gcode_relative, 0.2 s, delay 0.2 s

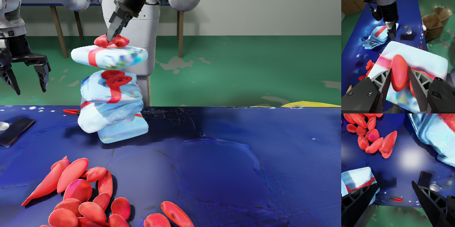R 346 -276 232, 11 5 -99, 1 -100 -5, 81. L 277 -33 366, 19 -56 -81, -98 -4 -21, 36. Camera 968 153 597, -81 0 -59, -1 100 0

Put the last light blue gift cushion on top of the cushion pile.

T1 G91 G1 X0.0 Y0.0 Z0.0 A0.0 B0.0 C0.0 S82.0
T2 G91 G1 X-0.1 Y-0.9 Z-5.2 A0.0 B0.0 C0.0 S0.0
